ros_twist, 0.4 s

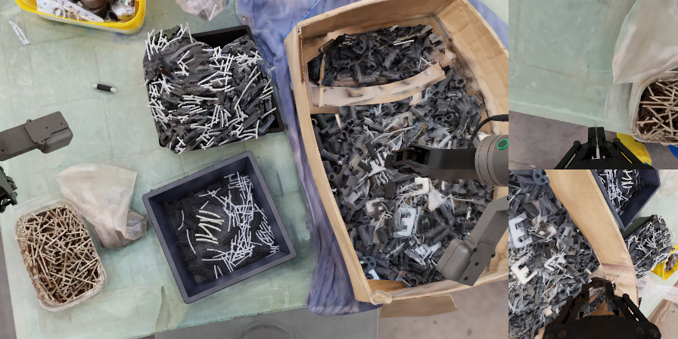R 311 -151 179, 10 57 -82, 14 81 58, 19. L 278 390 62, 0 -1 -100, -84 -54 0, 2. Camera 163 29 1059, 15 1 -99, 4 -100 0

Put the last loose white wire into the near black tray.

right_twist: {linear: {x: 0.000, y: 0.000, z: 0.000}, angular: {x: 0.00, y: 0.00, z: 0.00}}
right_gripper: {position: 0.020}
left_twist: {linear: {x: 0.015, y: -0.027, z: 0.048}, angular: {x: 0.00, y: 0.01, z: -0.01}}
left_gripper: {position: 0.000}
